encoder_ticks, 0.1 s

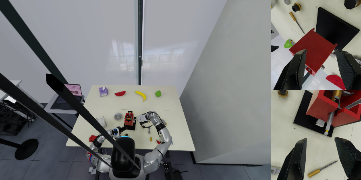R joints -70 -53 41 13 15 8 75, 334 -80 142, 13 60 -79, 91 24 34, 41. L joints -31 53 -10 -33 38 -33 -67, 266 59 121, 50 -55 -67, 1 78 -63, 42. Camera -76 -66 1005, 67 3 -74, 1 -100 -3
1251,1443,2520,2199,2222,2141,2907,41,1700,2647,1933,1676,2477,1670,1290,42

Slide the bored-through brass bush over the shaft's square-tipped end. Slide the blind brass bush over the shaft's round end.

1216,1412,2578,2117,2107,2077,2923,41,1680,2654,1855,1625,2612,1553,1298,41
